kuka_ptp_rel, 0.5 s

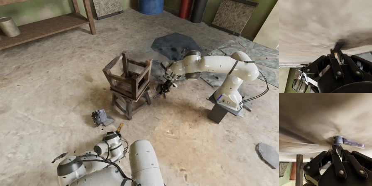R joints 44 87 -41 -101 127 97 -155, 525 -323 16, 11 73 -67, -99 15 0, 16. L joints 58 100 -44 -119 -8 194 125, 483 314 16, 35 -66 -66, 89 47 0, 19. Camera -89 596 1214, 48 -47 -74, -69 -72 0

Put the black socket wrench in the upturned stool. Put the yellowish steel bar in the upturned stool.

R: PTP_REL {A1 0.68, A2 -3.54, A3 -0.91, A4 -3.25, A5 -2.01, A6 -0.30, A7 -0.03}
R: GRIP(7.3)
L: PTP_REL {A1 0.30, A2 -3.23, A3 -0.95, A4 -3.42, A5 -0.43, A6 0.82, A7 -1.86}
L: GRIP(7.1)
